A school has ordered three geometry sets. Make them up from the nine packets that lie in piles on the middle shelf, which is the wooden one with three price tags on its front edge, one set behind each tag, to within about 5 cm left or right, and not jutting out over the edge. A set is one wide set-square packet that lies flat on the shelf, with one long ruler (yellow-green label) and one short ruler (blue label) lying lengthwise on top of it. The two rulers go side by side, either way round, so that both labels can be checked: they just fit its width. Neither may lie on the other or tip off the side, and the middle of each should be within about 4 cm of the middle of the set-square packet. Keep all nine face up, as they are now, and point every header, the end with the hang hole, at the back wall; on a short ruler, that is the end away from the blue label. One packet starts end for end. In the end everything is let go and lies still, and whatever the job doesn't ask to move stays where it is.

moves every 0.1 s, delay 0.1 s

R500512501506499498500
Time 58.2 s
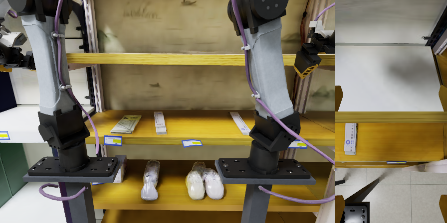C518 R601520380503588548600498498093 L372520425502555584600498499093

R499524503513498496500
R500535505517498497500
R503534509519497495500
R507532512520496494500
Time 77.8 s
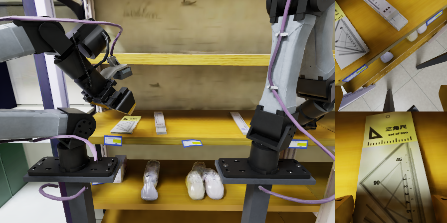C518 R604570415498565576599509495073 L466545382543577547576496436093

R497492506505497501500 L515517524505497500500
R497492506505497501500 L512517530507491500500
R498492505505498501500 L509525534506487501500
R498492505504498500500 L504522540507481502500
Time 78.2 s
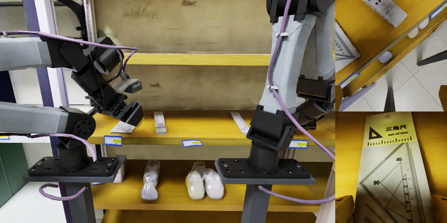C518 R604570415497565576599509496073 L470555385540580545576498435093

R499493504504498500500 L501514546511475500500
R500494504503499499500 L499501543514475498500
R500494504503499499500 L496493537515477497500
R501494503503499499500 L494487531515479497500
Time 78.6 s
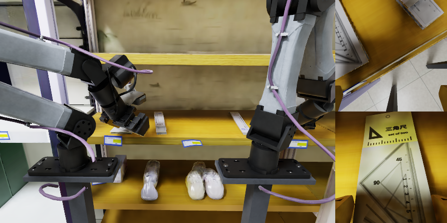C518 R603569415496564577599510497073 L469564393527581551586503449093

R501495503 L491488527514479498500
R501495503 L487492523512480499500
R501495503 L485492522512481500500
R501495502 L483492521512481500500
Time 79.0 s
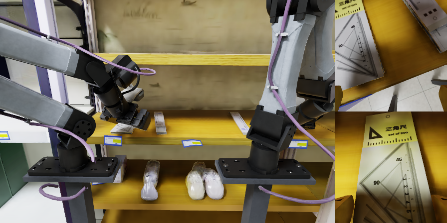C518 R603569416496564577599510497073 L468562399519576562593506464093

R501495502 L482492520512481500500
R501495502 L481495520512481499500
R501496502 L481496521512481499500
R501496502 L480497522513481498500
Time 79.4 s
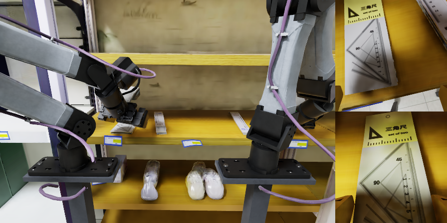C518 R603569416496563577599510497073 L464562403510572568597508477093

R501496502 L482496521513483498500
R501496502 L486494518512486497500
R501496501 L488492516511488497500
R501496501 L489493515510489498500
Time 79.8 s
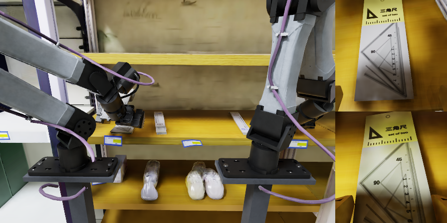C518 R603569416496563578599510497073 L461563406503568573599507489093

R501497501 L487495514509489498500
R501497501 L487497513509489499500
R501497501 L489495511508491499500
R501497500 L494495509507495500500
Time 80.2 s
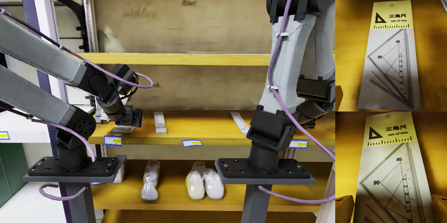C518 R603568416496563578599510498073 L459564408499565576600506496093

R501497500 L498494507505498500500
R501498500 L497495506504499501500
R501498500 L496496505504498501500
R501498500 L496496504504498501500
